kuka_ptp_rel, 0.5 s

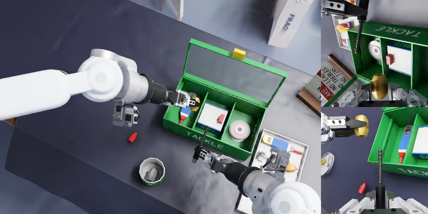R joints 41 33 -96 119 137 -12 4, 429 -15 152, 31 71 -63, 30 -71 -64, 15. L joints -23 -33 63 -105 32 -24 26, 530 41 190, 36 -63 -68, 8 75 -65, 25. Camera 170 -13 1026, 35 15 -92, 38 -92 0

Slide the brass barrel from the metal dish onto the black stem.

R: GRIP(0.0)
L: PTP_REL {A1 1.97, A2 -3.86, A3 -1.48, A4 1.15, A5 9.93, A6 -4.73, A7 -7.59}
L: GRIP(14.2)
